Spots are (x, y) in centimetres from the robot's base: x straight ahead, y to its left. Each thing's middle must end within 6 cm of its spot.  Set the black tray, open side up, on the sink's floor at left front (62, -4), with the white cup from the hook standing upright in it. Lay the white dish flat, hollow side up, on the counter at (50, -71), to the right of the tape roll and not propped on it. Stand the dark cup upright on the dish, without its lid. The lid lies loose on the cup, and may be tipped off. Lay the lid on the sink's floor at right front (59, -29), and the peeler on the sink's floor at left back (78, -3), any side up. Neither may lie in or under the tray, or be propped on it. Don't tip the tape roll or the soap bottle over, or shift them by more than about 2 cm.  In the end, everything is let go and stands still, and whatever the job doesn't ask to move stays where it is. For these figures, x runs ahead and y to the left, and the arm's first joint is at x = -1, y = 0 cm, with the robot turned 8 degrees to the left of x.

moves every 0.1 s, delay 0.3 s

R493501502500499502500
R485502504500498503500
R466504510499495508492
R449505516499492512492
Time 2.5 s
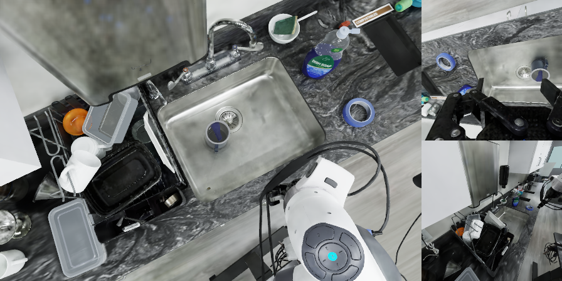C576 R554669270519593533405526482088e578565144

R430507523498488516485
R419508529498486518491
R413510534497485519485
R411511536497484519492
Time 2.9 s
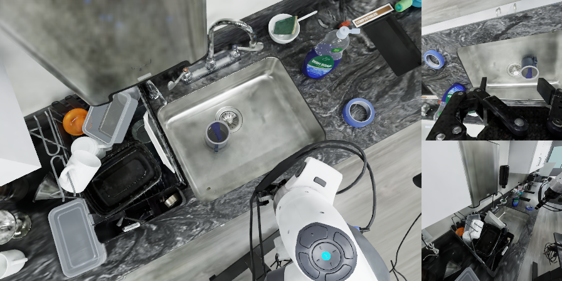C576 R544670271510594533404518478079e578565147

R410512538498484519485
R410512539498485519492
R415511539499486518487
R419510538500486517494
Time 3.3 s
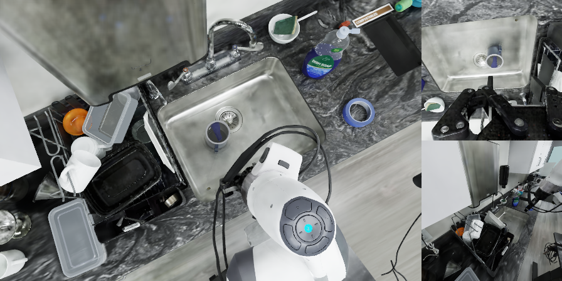C576 R518673276486594530407498463061e574565160

R429508536500488515490
R436507533501489513495
R446505528501491511493
R453504523500492509500
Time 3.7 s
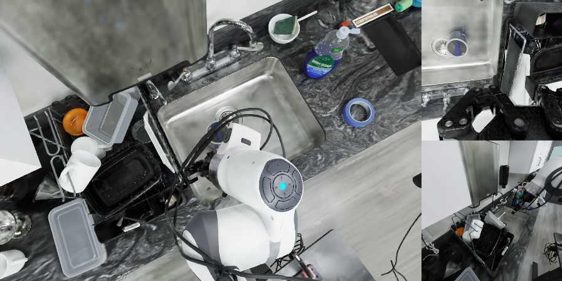C576 R493676283464590523415479451046e564567174

R465502518500493507500
R474500514500495506500
R484499510500496504500
R491498507499497503500
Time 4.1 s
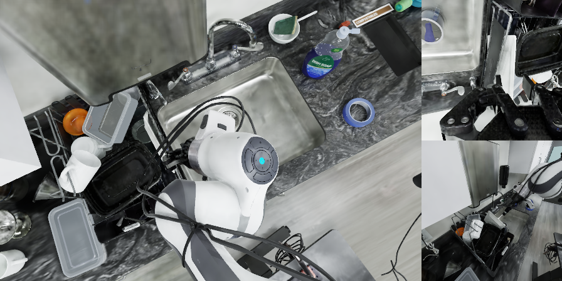C576 R478678289453586520422470444039e557571183

R495497505499498502500
R496496504499498502500
R497497504
R497497503
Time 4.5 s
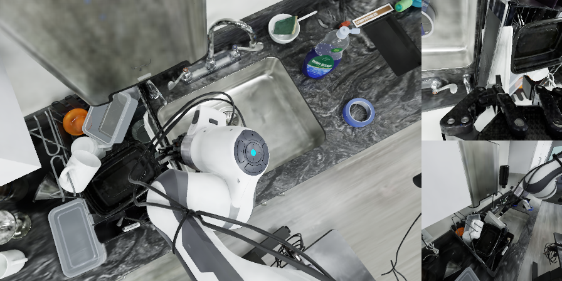C576 R474679291450584519424469443039e555573187

R498498503
R498499502
hold
hold
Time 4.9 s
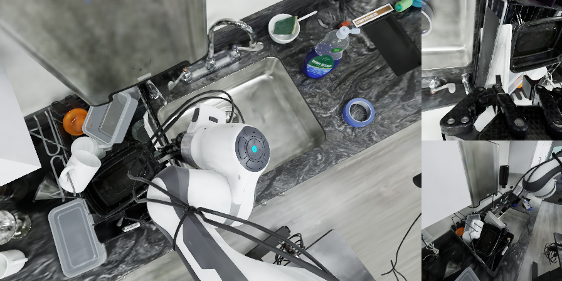C576 R473678292449584518425467442039e555574187

hold
hold
hold
hold
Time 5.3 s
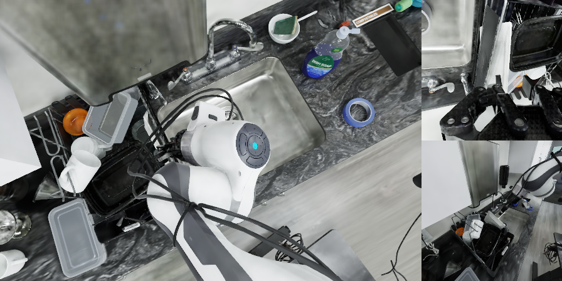C576 R473678292448584518426467441039e555574188

R499503501
R496507501
R490516503501501500500
R484524505
R482529508
R481530511503502500500
R484526512503502500500
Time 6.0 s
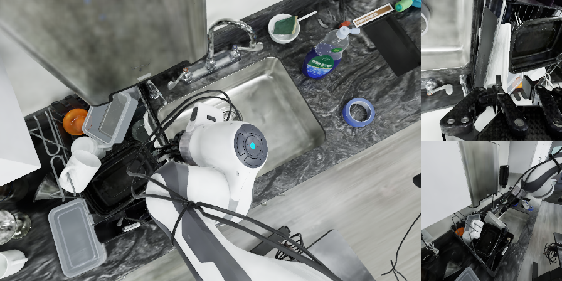C576 R471680292448584517426466442039e554575189

R486522512503502500500
R490514511503502500500
R493509510503502500500
R496504508503502500500
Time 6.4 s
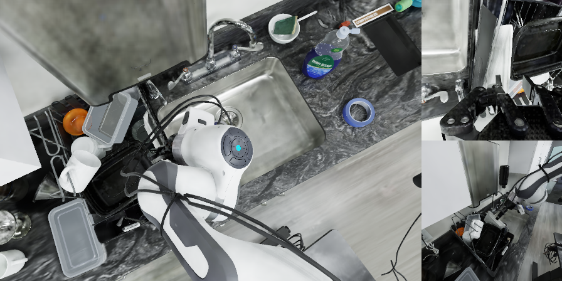C576 R466689292448584516426465442039e550578194

R498501506503502500500
R499500505503502499500
R500500505503501499500
R500500505503501499500
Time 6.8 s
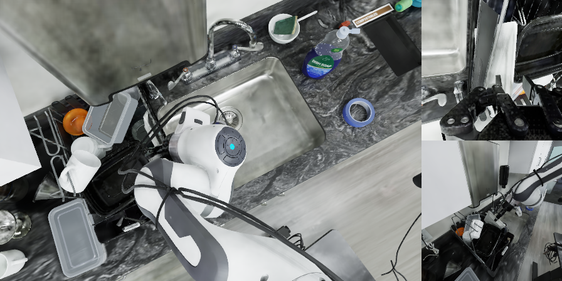C576 R464692294447583516426465442039e548581196

R500501504503501499500
R500501503503501499500
R500501501
hold
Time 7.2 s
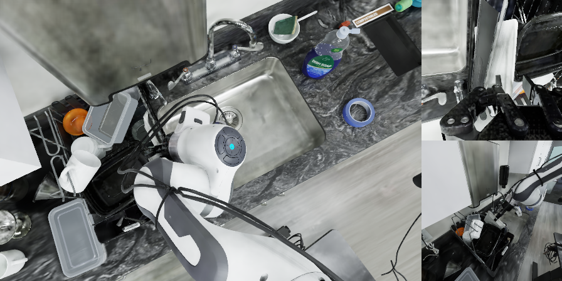C576 R464691294447583517426465442039e548581196

hold
hold
R502500499
R502501499
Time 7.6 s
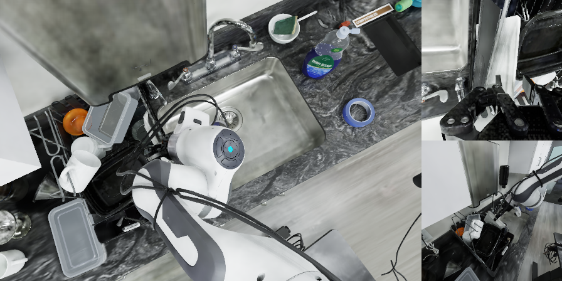C576 R464692295448583520426467442039e548581197

R502501499
R502501499
R502501499
R502500499
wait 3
R501499500500500500461
R501499500500500500461
R501499499500500500464
R501499499500500500473
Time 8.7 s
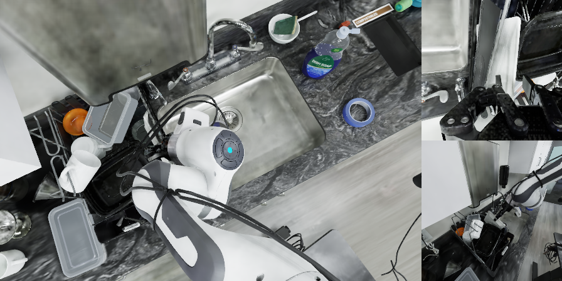C576 R464692295448583520425467442037e548581197

R500499499500500500482
R500499499500500500491
R500499499500500500492
R500499499500500500492
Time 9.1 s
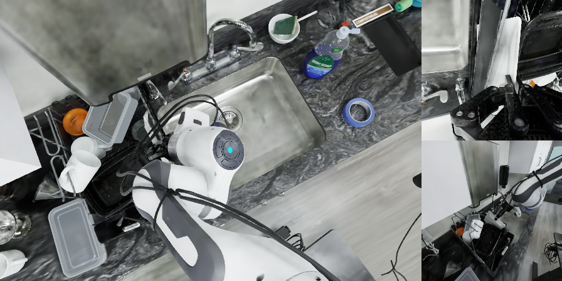C576 R464692295448583520425467442008e548581196

R500499499500500500492
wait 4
R500492499
R500485499
R499464499
R499443499
R498418499
R499401498
R500393498
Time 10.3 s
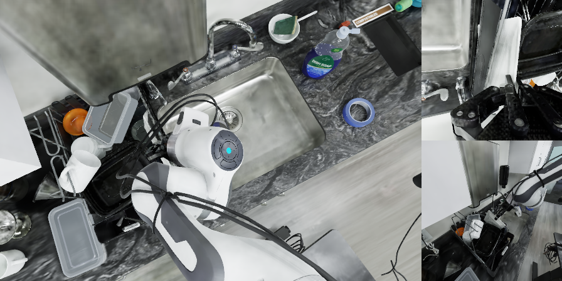C576 R464689295449584520425469441008e548580195

R502394498498501501492
R523420496498502498492
R542445494498504494492
R567475492499505490492
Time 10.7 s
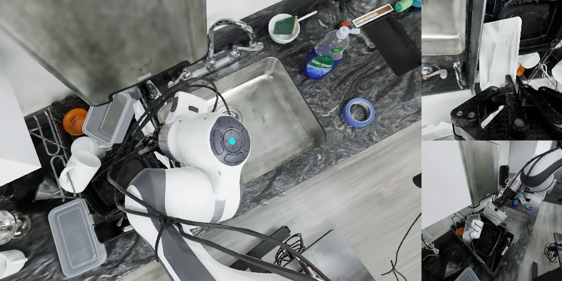C576 R464664295449583521426469441008e554573186

R583493489499506487492
R593502484499506485492
R597504481500506485492
R596503483500506485492
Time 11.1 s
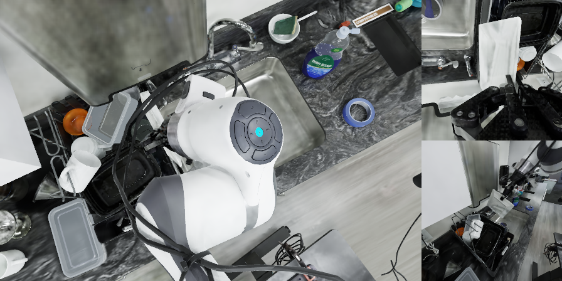C576 R477648293455587523422475442008e562568177

R595503486501507486492
R593506494501507486492
R591508501501507486492
R590513510501507485492
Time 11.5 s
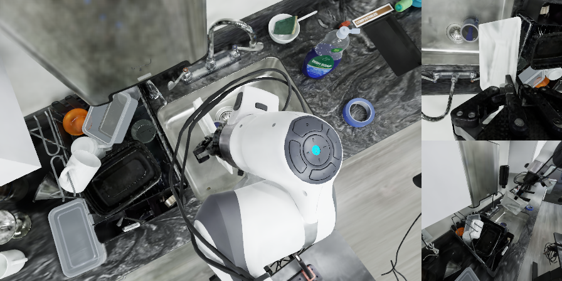C576 R505652290472593525417490446008e571566168

R588516518502506485492
R587518525502506485492
R586519531503506485492
R585521538504506485492
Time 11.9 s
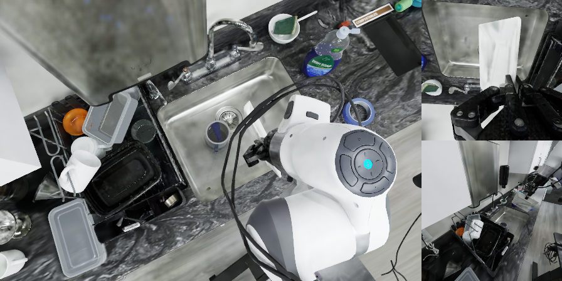C576 R534658290488595527413504450008e576565163

R585523542504506484492
R585525543504506484492
R585525545504507484492
R586523547504507484492
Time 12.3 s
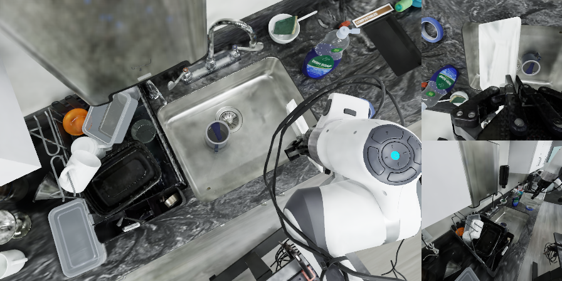C576 R561666295505596528413518454008e577565166

R587522549505507484492
R588523552505506484492
R588525553505506483492
R586530555504506483492
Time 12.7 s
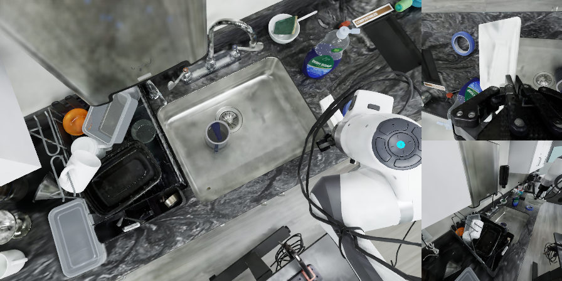C576 R586675302522593530415533459008e576567175

R584534558504506483492
R581540561504506483492
R579544564505506482492
R577549567505506482492
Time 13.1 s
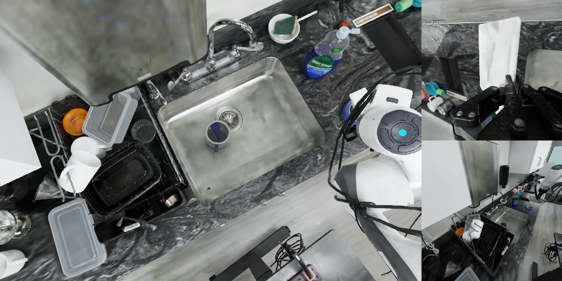C576 R611685310538588530419547464008e577572190

R576552569505505481492
R575554570505505481492
R575555571505504480492
R573556570505504481492
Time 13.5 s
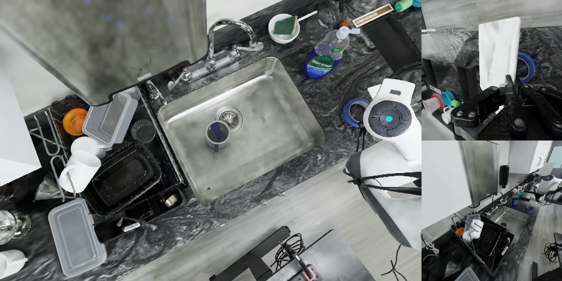C576 R633698321552580529426559469008e576584209

R570556568506503482492
R555552556505502485492
R540549544504501489492
R524540532504501492492
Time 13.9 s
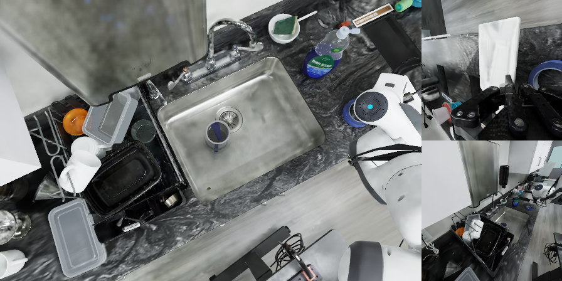C576 R652714334566570527435571474008e576605226

R515531525503501494492
R511520519503502496492
R510513515503502496492
R511507511502502497492
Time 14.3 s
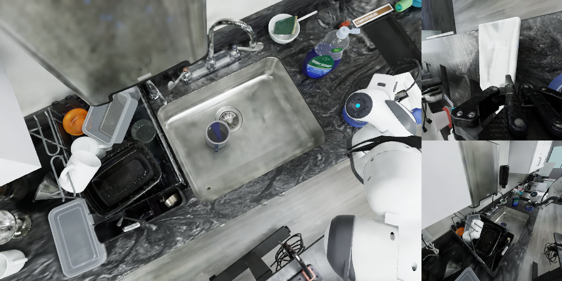C576 R662730343571564528441577475008e580625235

R511507508502503498492
R511506506501503498492
R510506505501503498492
R510506505501503498492
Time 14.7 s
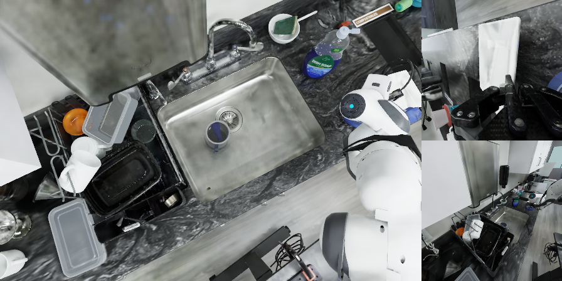C576 R662733346572563529442578476008e580631236

R510506504501503498492
R508505505
R505504505
R501502504
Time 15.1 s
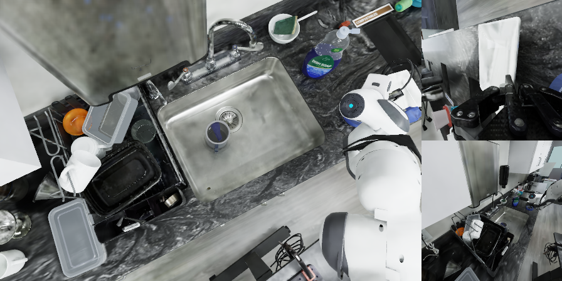C576 R663733346573562528443579476008e581632236

R499501503
R497500502
R497500501
R497500500
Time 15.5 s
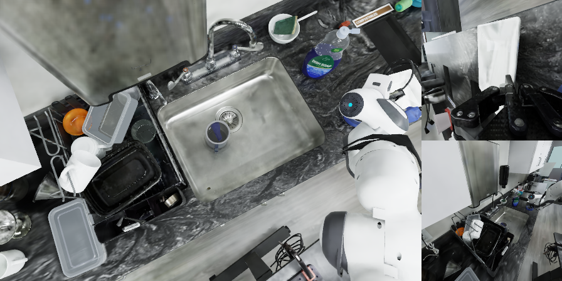C576 R665734347575560528444580478008e582635237

R497500500
R497500500
R497500500
R498500499
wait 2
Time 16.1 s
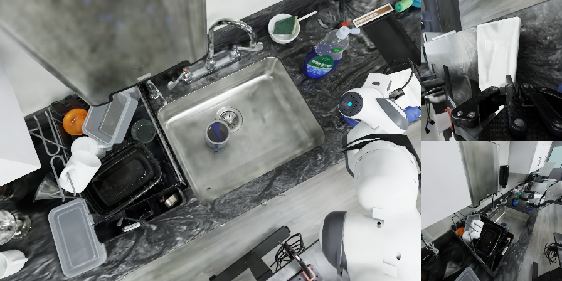C576 R665734347575560528444580478008e582635237

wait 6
R499499499500499501534
R499500498500499501534
R499499498500499501533
R501499498500499500524
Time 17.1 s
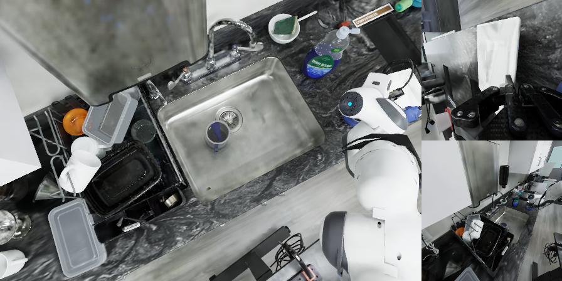C576 R664734348575561528443580478008e582635237

R502499499500500500515
R502499499500500499507
hold
hold
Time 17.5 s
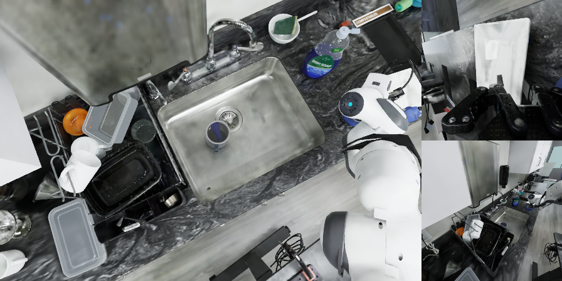C576 R664734347574561528442579478038e582635237

hold
R501498501
R501498501
R501498501
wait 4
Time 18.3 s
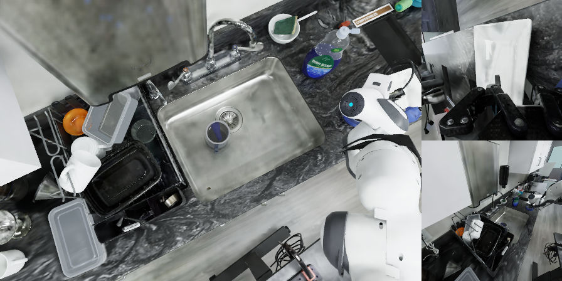C576 R664734347574561528443579478041e582634237

hold
hold
R496500499
R493498497
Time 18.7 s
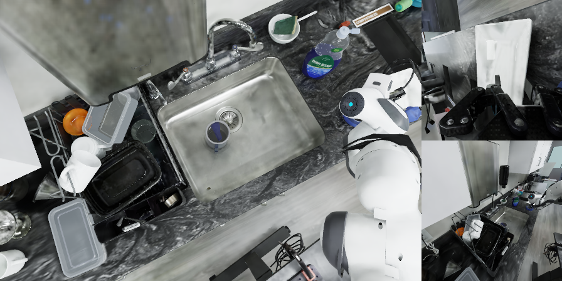C576 R664734347574561528443579478041e582634237

R485494494
R479490491500500501500
R464474484499502505514
R453459477499503509514
R442448469498504512526
R434444462496505515517
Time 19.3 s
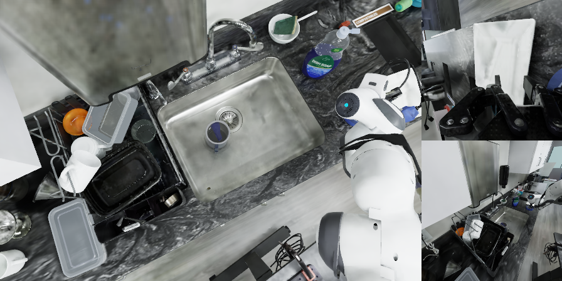C576 R660733347574561529444580477043e579631236

R427449457494506517529
R423456455493506517522
R420469456492505517517
R418479457492505517509
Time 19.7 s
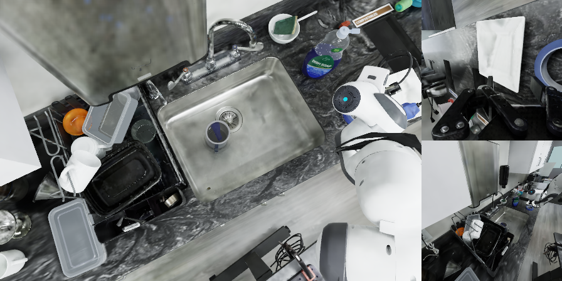C576 R646717344570566528437575479066e573615231

R416492461492505517500
R415500464492505516500
R413508468493505515500
R413512471493504515500
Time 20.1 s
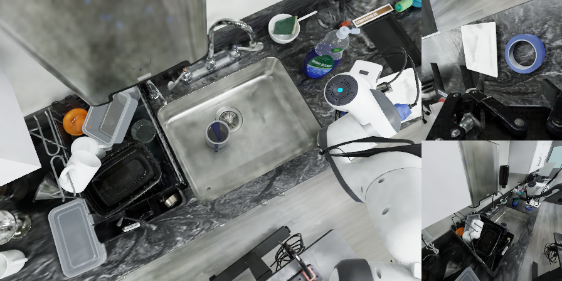C576 R623707336560577523426564479088e569597221

R413514472493505515500
R414514474494506514500
R416515475494506514500
R416517476495506514500
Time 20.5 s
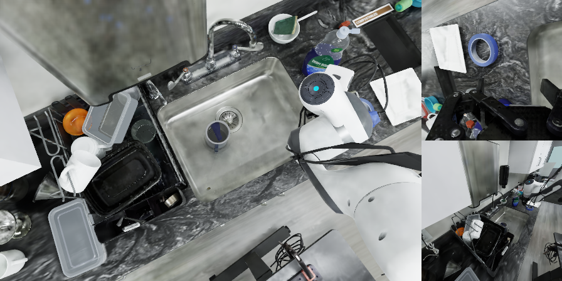C576 R596709329548586518417551478088e565592216

R418522477494507514500
R420526477494507514500
R423534479494507514500
R425541482494507514500
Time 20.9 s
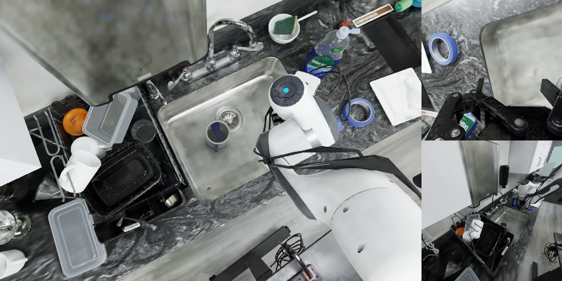C576 R570714323535593513410538478088e561591215

R427549485494507514500
R427553489495507514500
R430552495497507513500
R433550498497507513500
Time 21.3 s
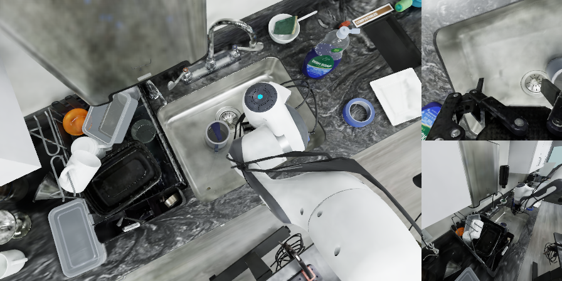C576 R547722315523597507405524480088e558593216

R440544500497506512500
R446540502497506511500
R455533504498506509500
R460528504498505508500
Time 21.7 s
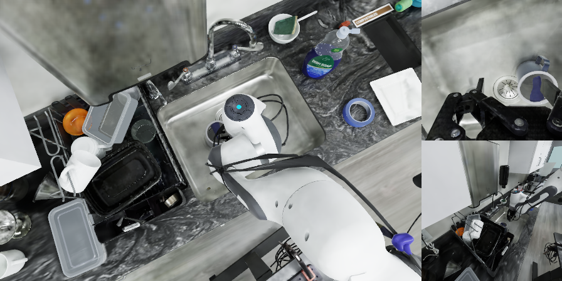C576 R527736310512599503402512482088e554600220

R468522505499505507500
R474517505499505506500
R482511506499504505500
R487508506499504504500
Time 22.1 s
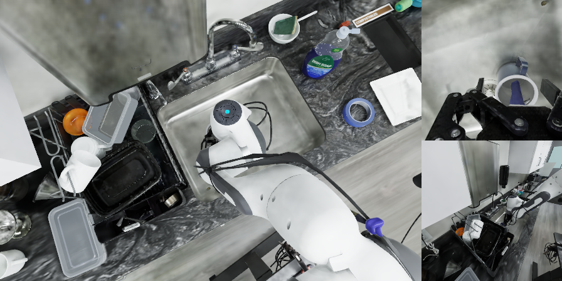C576 R515745309505600501401505484088e552607223

R490505506499504503500
R491505506499504503500
R491505505499504503500
R491505504499504503500
